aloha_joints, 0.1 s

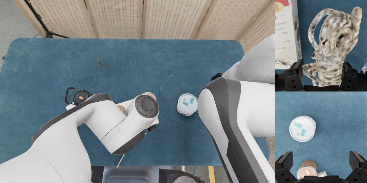R joints -1 -41 0 -154 0 113 45, 329 -255 309, 1 0 -100, -100 2 -1, 85. L joints -11 -12 -36 -160 -4 137 -21, 234 35 110, -10 22 -97, -91 -40 1, 51. Camera 147 -14 850, 35 2 -94, 9 -100 1
[-0.200, -0.218, -0.627, -2.797, -0.075, 2.391, -0.365, 0.61, -0.019, -0.720, 0.002, -2.690, 0.001, 1.973, 0.792, 1.00]

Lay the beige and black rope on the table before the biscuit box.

[-0.280, -0.257, -0.656, -2.882, -0.140, 2.471, -0.328, 0.20, -0.019, -0.720, 0.002, -2.690, 0.001, 1.973, 0.792, 1.00]
